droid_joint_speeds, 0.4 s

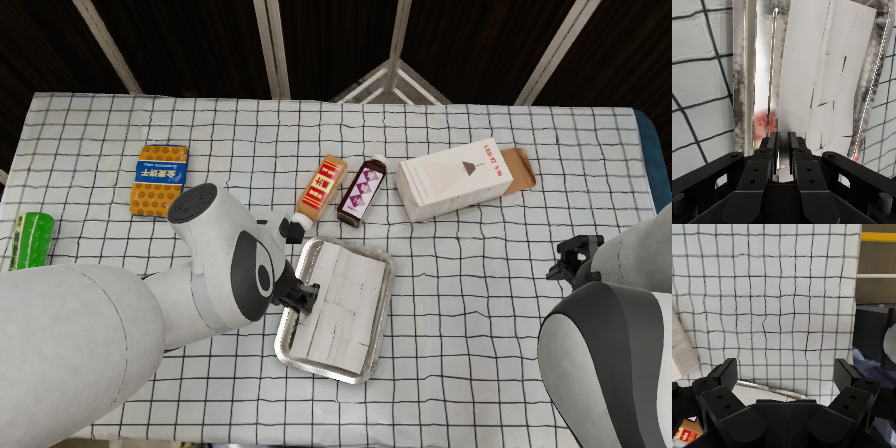R joints -2 -39 -5 -153 -4 114 40, 334 -298 309, 0 -1 -100, -100 -1 0, 85. L joints -4 11 -17 -145 -38 146 -22, 383 40 68, -20 -35 -91, -13 -91 38, 10. Camera 225 -17 872, 36 0 -93, 2 -100 1

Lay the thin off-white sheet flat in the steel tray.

[0.00, 0.00, 0.00, 0.00, 0.00, 0.00, 0.00, 0.00, 0.01, 0.04, 0.01, 0.01, -0.01, 0.03, 0.04, 1.00]
